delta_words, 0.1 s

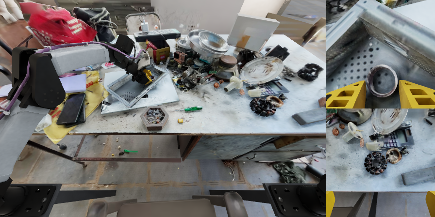R 475 129 257, -1 86 51, 100 0 1, 93. L -72 413 493, 72 69 13, 7 12 -99, 31. Camera 440, 0 82 58, 100 0 0

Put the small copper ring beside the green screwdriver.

R right 0 L left 16 up 73 near 24 tipaway 0 close 31
